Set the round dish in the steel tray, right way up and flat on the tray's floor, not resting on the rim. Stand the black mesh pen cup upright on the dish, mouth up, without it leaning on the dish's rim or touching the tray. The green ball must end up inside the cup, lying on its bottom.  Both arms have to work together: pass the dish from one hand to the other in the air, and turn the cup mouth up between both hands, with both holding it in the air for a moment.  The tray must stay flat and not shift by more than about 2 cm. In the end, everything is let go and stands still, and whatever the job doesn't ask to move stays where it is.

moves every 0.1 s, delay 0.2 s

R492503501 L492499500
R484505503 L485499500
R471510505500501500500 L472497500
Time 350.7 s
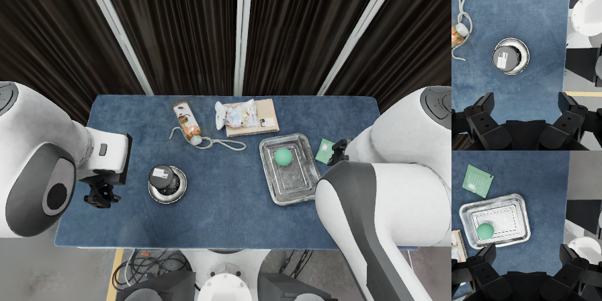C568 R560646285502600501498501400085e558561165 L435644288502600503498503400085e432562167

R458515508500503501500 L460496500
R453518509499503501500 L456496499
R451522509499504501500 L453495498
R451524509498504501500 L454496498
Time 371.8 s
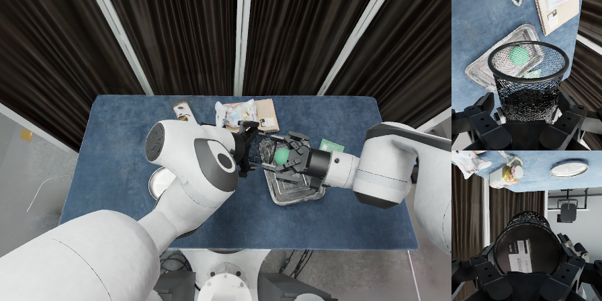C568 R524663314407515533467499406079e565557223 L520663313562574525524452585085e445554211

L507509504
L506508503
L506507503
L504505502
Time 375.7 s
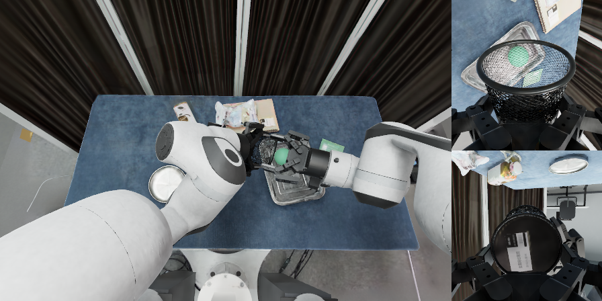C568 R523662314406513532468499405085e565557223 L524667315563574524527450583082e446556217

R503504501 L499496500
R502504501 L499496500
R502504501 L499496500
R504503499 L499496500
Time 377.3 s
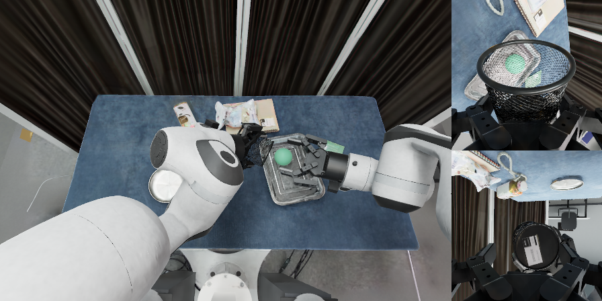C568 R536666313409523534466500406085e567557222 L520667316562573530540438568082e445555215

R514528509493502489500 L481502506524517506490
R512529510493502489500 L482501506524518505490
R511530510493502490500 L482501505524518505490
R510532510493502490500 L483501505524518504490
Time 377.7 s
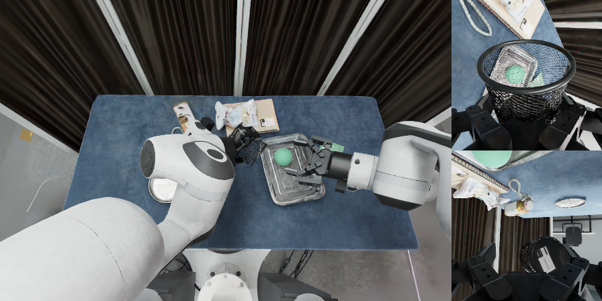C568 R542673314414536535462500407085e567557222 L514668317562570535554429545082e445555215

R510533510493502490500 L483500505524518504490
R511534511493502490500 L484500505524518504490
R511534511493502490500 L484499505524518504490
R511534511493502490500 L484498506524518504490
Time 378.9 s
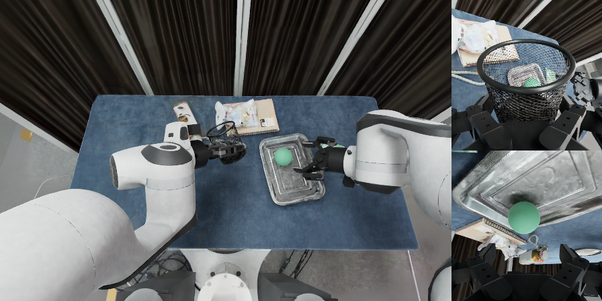C568 R555694322433566534456501410085e568560231 L500671320569559542571437470082e442555215

R501518503496501497500 L495496504511506499490
R501518503496501497500 L495496504510506499490
R501518503496501497500 L495496505510505499490
R499516502496501498500 L496496504509504499490
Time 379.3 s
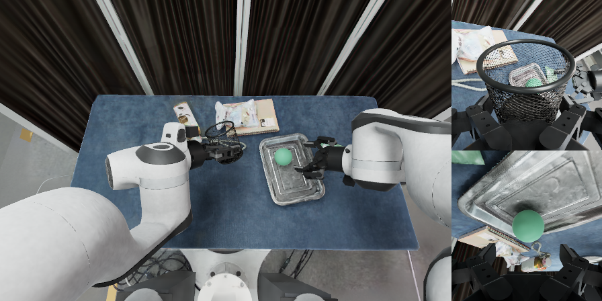C568 R557697323437570533455502411085e568561233 L499671321571557542570441460082e441555215

R498513501496501499500 L497497504507503498490
R497511500497500500500 L499497504505502498490
R496510500 L500496504504501497490
R496510500 L500496504504501497490
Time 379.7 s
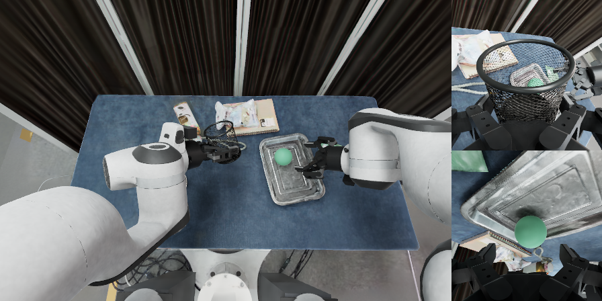C568 R558699323439572533454502411085e568561234 L498671321572556542570444455082e441555215

R496510500 L500496504504501497490
R497509500 L499497504503500498490
R498507500 L499499503
R499503500
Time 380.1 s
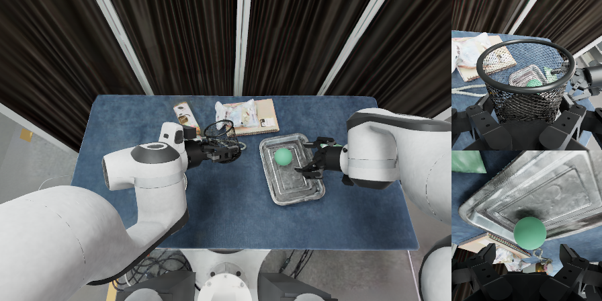C568 R558700323439572532454501411085e569562235 L498670321573554542568444453082e441555215

hold
hold
R501498500
R501498500
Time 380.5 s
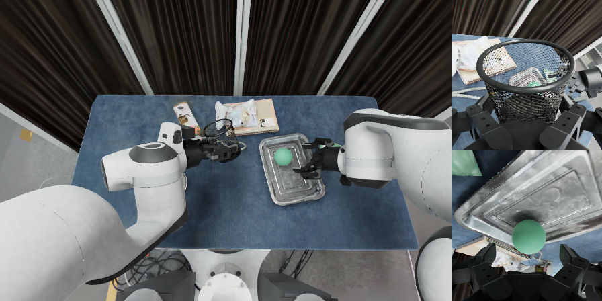C568 R557702323438572531454499411085e569563237 L497669322573552543568445452082e441555215

R501498499
R500498499
R500498499
R500498499
R500498499
R500498499
R500498499
R500498499
R500498499
R500498499
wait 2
R500500498
R500501498
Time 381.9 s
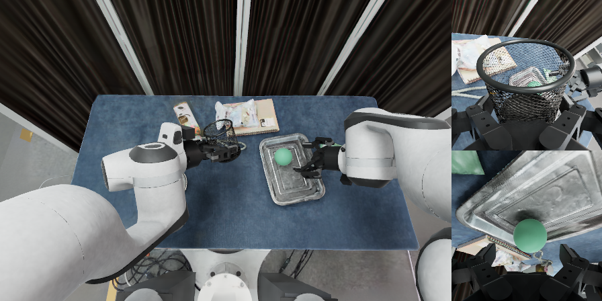C568 R557701324438572531454500411085e569563237 L497670322573553543568444452082e441555215

R500501498
R497505499 L501500502502502500490
R494508501 L501500504505504501490
R487517505 L502500508510508503490
R480525509 L502501512514511504490
R477531512 L501502517518514504490
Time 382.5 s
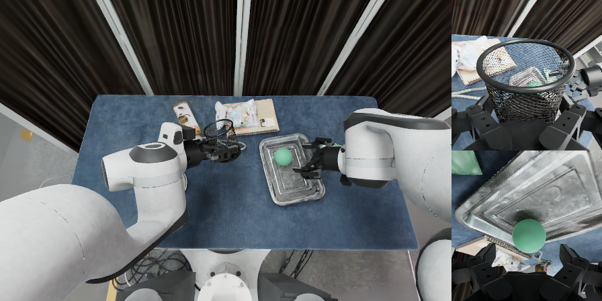C568 R557701323438572531454499411085e569563237 L498670322574552543568446450082e441555216

R477533514 L500503519520515505490
R483529515 L499505521521516505490
R489523516 L499506520521517506490
R495517515 L500506520521518506490
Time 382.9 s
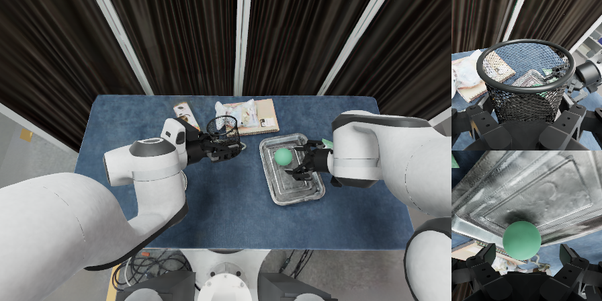C568 R551706323438573530454498411085e568564240 L499669325576548543563460433082e440555220

R498512514 L500505520522518506490
R499510513 L500505519522518507490
R499508512 L501505519521518507490
R499508511503501500460 L502506518519517510490
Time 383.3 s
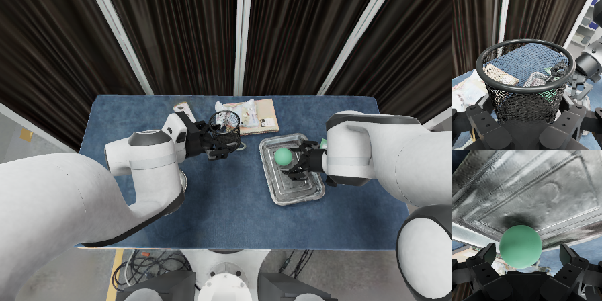C568 R549709324438573529455497411085e568566244 L499670331580544540553480418082e439557227

R499508509502501500460 L503506517517515513490
R499507506501500500460 L504508516514513517490
R500505504500500501460 L505510515512510522490
R502496501500500501460 L508511514510509525490
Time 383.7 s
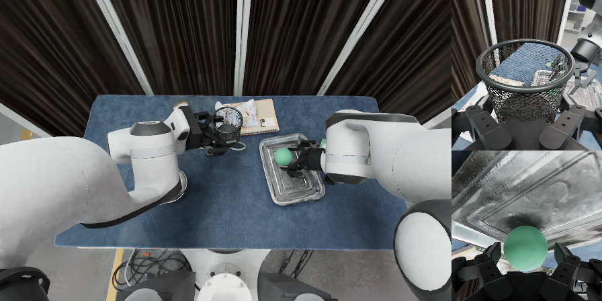C568 R549711326439573531454499411067e568568245 L500671335582545537541501409082e438559232

R505489499501500501460 L511510513510508527490
R507477495501500502460 L511510513510508527490
R510464492501500504460 L509510514510508527490
R503451494502500505460 L507511515509507526490
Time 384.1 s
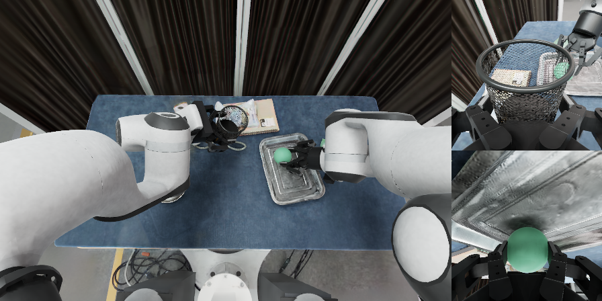C568 R549711328439572532454500411049e569568246 L501674339572559536531519407082e440560234

R497441494502499506490 L506511516509506525490
R493449490500499505490 L505508514506503518490
R485450489499499504490 L505507513506503517490
R479452489498499504490 L504506513506503517490
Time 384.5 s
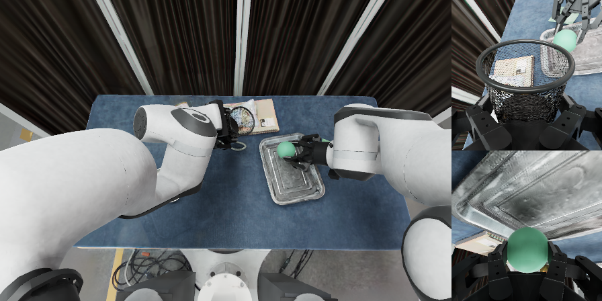C568 R551703331437569535453502412049e569566242 L504677342558572537516534408082e444561236

R477457489498499504490 L503505513506502516490
R473455491498499504490 L505505513506502517490
R472453492498499504490 L505505514507502518490
R475457491498499504490 L504504513506502517490
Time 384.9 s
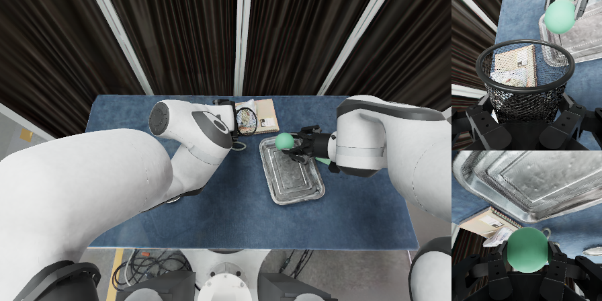C568 R546692333435566537453503412049e566562235 L505679344547579539506542409082e446563239

R474455492498499504490 L504505511507502516490
R474454493498499504490 L503505510507502517490
R476458492498499504490 L501504508507501515490
R476461494498499504490 L501502505506500512490
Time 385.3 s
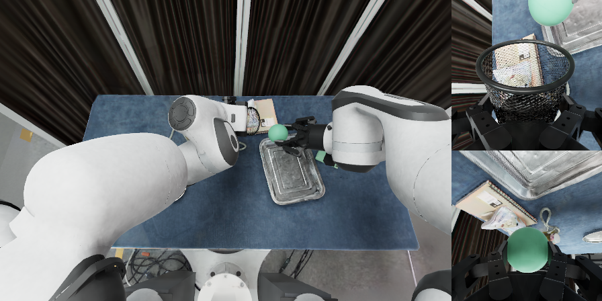C568 R539681336432564537453503412049e563559230 L507681348535584542494547412082e452564240

R477465495498499504490 L501500503505500508490
R479469496498500504490 L500500502504500506490
R483475494497500503490 L498499502503499504490
R484483495498500503490 L497498502502499503490
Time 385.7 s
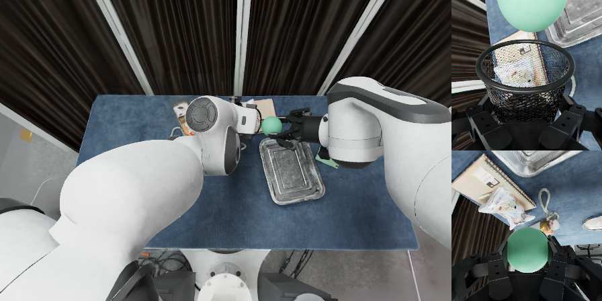C568 R533672338431561538454502411049e561557226 L508683349526586545486549414082e458566239

R485488495498500504490 L498498501
R486492495498500504490 L498498501
R487494496498500504490 L499498500
R488495497498500503490 L499498500
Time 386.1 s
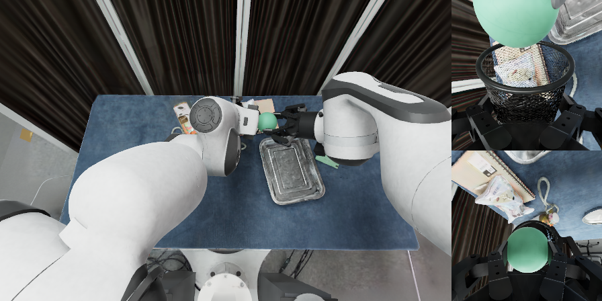C568 R529669339430560538454502411049e560557225 L508683350523586546484550415082e460566238

R489497498498500503490
R489499499499500503490
R490501499499500503490
R492501499
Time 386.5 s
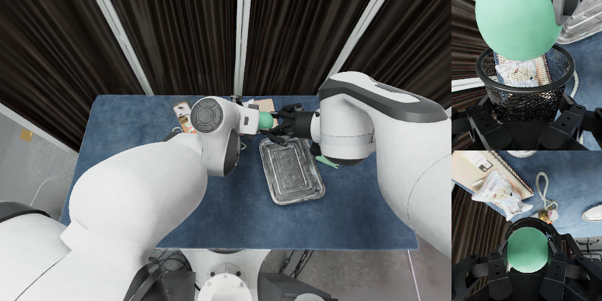C568 R526669339429559538454501411049e559557225 L508682350523585547484551415082e460566238

R495500498
R497498498
R498497497
R498497497
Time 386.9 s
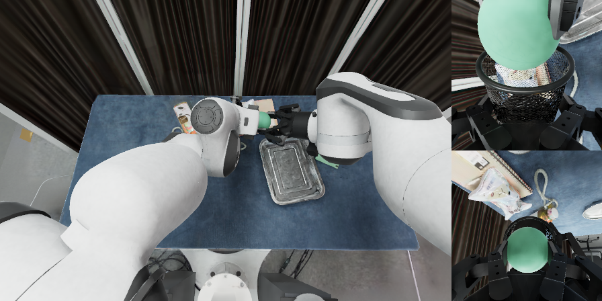C568 R525670340428558538454500411049e559558226 L507683350522585547485551415082e460566238

R498497496
R498497496
R499497497
R500497497
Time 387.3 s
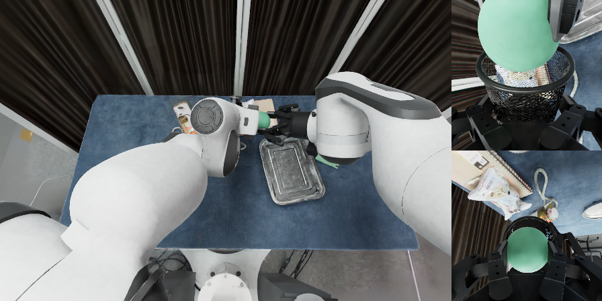C568 R524670340428558538454500411049e559558226 L507683350522585547485551415082e460566238

R501497497
R501497497
R501497497
R500498497
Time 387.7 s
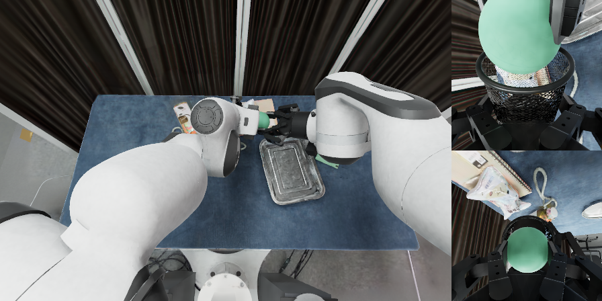C568 R524670340427557537454500411049e559558226 L507683350522585547485551415082e460566238

R500499497
R500500497
R500500497
R500501497
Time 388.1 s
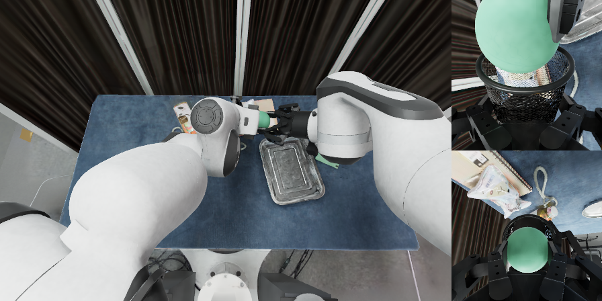C568 R524669340427557538454500411049e559557226 L508682350523585547485551415082e460566238

hold
hold
hold
hold
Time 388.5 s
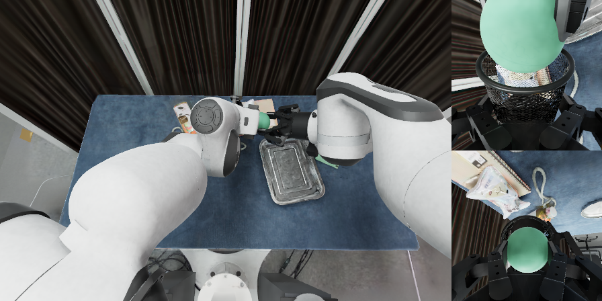C568 R524669339427557537454500411049e559557225 L507682350523585547485551415082e460566238

hold
R499501502
R498502503
R495506505
R492509507
R490513509
R490517511
R492518512
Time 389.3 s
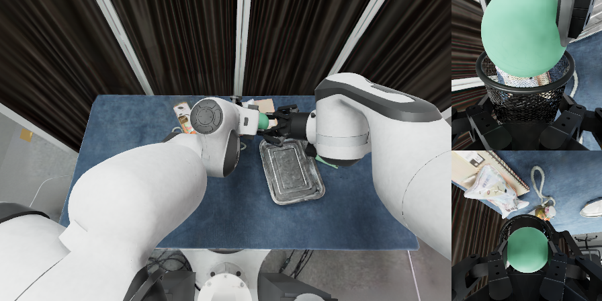C568 R523669339427557537454499411049e559557225 L507682350523585547485551415082e460566238

R494517514
R497514515
R498511515
R499509514
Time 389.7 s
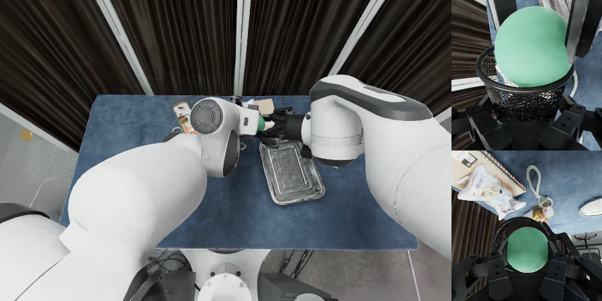C568 R520671338426557536454497411049e559558227 L507682350523585547485551415082e460566238

R499509513502500498490
R499509512502500498490
R499508511
R499507508501500499525
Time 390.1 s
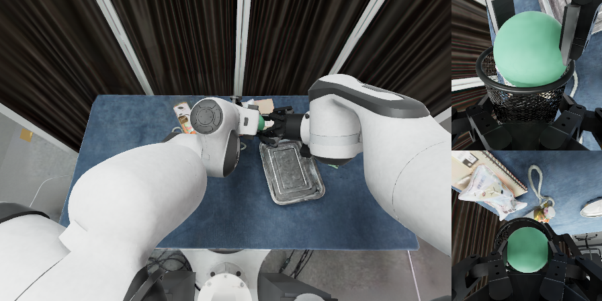C568 R520672340427557537454497411049e559558228 L507682350523585547485551415082e460566238

R500504505501500499525
R501501502501500500525
R502498500500500500519
R505496499500500500509 L496502502
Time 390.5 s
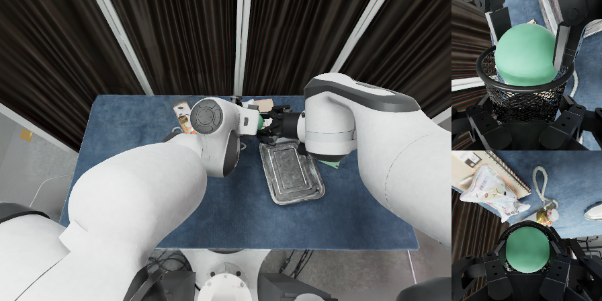C568 R519675342427558537454499411060e559560231 L508682349523585547484551415082e460566238

R505496497 L495503502
R503496496 L498502501
R501497495 L501501501
R499497495 L503501501
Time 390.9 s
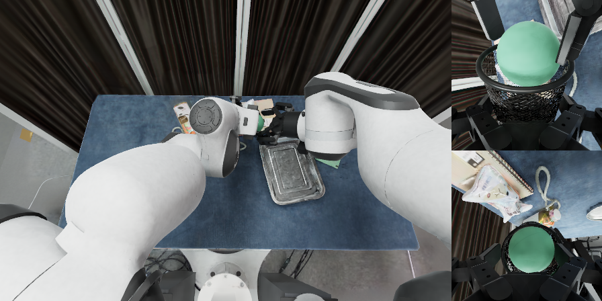C568 R520675343427558538454499411074e559560232 L507682349523585547485551415082e460566237

R499497495 L503501501
R499498494 L503501501
R499499494 L503501501
R503497492 L503501501
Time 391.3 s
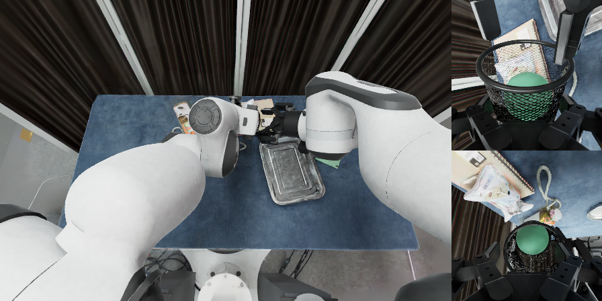C568 R520674343428558538454500411074e559560232 L507682349522585547485551415082e459566238

R508494491 L503501501
R520485489 L502500501
R529478487 L502500502
R526479489 L501500502
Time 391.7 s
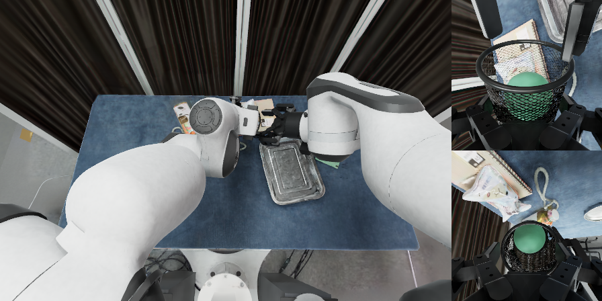C568 R521673341427558537455500411074e559559230 L507682349523586547484550415082e460566238

R531478491499502501460 L502499498499500498490
R533478493499502501460 L503499494498500496490
R533480494499501501460 L503499492497500495490
R537479497499501501469 L502498484495501491490
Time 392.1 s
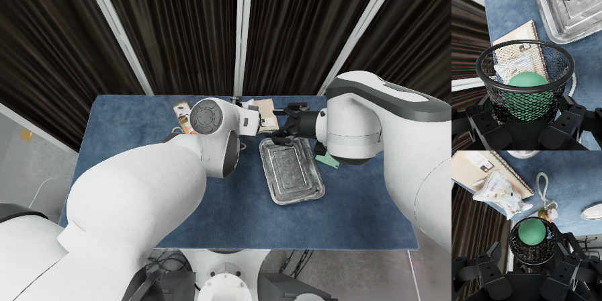C568 R530667339427558537455500411066e560557224 L508683349523586546484550415082e459566238

R540478498499501501479 L502496477493501488490
R539479500499501500489 L502494472492502487490
R540478502 L501492465491503485490
R541476505 L502492458489503484490
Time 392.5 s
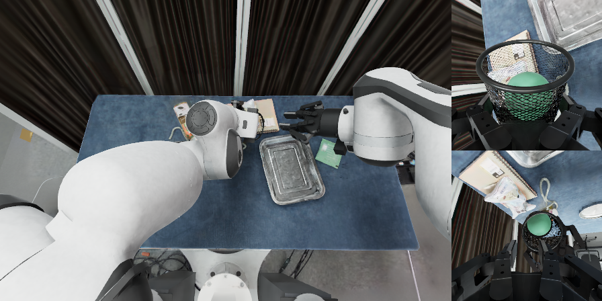C568 R541662337427558537455500411030e561556220 L510685345530586542487547413082e456565240

R535479507 L501493459490503485490
R529482508 L501496455490504485490
R522487508 L502500451490504484490
R515491507 L502501454491503485490
